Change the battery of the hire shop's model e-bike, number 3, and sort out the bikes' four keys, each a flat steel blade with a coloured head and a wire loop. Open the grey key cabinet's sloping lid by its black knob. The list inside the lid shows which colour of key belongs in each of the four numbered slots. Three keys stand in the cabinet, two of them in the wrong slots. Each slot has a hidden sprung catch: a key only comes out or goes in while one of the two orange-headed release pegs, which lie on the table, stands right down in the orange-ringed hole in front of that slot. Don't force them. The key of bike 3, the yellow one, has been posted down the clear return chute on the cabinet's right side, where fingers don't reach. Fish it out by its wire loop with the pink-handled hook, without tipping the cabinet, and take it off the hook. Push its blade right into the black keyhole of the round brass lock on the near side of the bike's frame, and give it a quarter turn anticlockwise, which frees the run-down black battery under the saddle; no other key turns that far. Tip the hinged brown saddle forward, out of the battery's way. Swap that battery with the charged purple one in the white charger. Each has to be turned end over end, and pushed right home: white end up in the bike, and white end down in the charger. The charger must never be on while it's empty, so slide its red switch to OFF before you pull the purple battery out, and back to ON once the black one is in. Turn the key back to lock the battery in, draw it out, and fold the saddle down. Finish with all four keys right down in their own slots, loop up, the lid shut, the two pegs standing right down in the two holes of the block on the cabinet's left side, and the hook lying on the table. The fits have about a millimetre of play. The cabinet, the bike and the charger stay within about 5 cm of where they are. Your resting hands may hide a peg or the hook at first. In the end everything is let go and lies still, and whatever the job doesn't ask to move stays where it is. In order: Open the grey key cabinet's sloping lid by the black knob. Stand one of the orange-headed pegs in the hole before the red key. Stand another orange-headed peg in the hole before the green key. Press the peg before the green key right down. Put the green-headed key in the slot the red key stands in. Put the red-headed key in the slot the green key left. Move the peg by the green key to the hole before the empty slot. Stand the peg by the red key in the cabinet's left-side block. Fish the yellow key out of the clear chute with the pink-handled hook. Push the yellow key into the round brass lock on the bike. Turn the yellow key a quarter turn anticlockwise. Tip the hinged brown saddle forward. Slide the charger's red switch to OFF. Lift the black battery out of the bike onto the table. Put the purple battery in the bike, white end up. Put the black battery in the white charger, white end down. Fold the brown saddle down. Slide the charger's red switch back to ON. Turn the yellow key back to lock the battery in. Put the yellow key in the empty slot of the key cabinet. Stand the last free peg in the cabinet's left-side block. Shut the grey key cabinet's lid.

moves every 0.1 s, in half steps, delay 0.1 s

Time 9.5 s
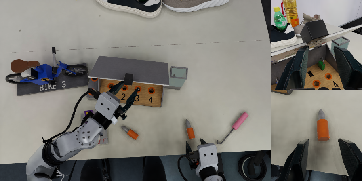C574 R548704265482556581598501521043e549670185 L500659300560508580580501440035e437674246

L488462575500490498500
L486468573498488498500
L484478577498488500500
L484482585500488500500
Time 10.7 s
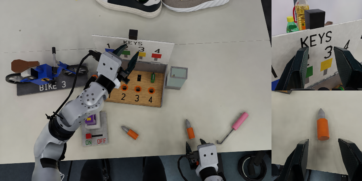C574 R548704265482557580598501521043e551668185 L498653321553510584585500447035e444665256

L448486453502494498500
L432494466500490498500e464518466
L423500476500488500500e462516464
L423498474500488500500
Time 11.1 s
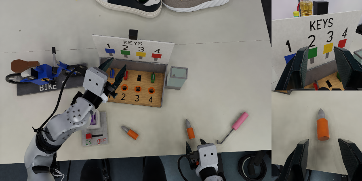C574 R548704265482557581598501521043e551668185 L489654312551511586586499449035e436669250

L419496474500486500500
Re510490501 L425500472498488500500
Re510488501 L425500472498486500500
L421498472500486500500
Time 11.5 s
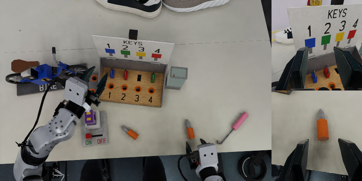C574 R548704265482557580598500521043e552667185 L477656307545513588589499455035e429671242

L425498472500486500500
L425498470500486502500
L428494468500486502500
L430496468500486502500
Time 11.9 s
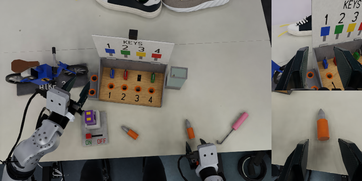C574 R548704265482556581598501521043e552667185 L465658301537517591593499462035e423671233

L451490481502490500500
L459490484502490500500
L461492486502490502500
Re510488501 L461496484500490502500
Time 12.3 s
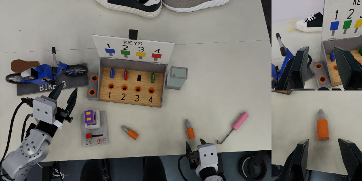C574 R548704265482556581598501521043e553666185 L457659297532518593594499467035e420671225

Re510488501 L465494488500492502500
L470496490500492502500
L472496493500494502500
L474498493500494502500
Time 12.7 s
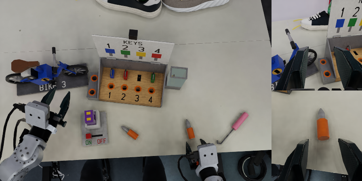C574 R548704265482557580598501521043e554665185 L453659294529519594596499471035e419670220

L474498493500494502500
L476498493500494502500
L478498495500494502500
L484498497
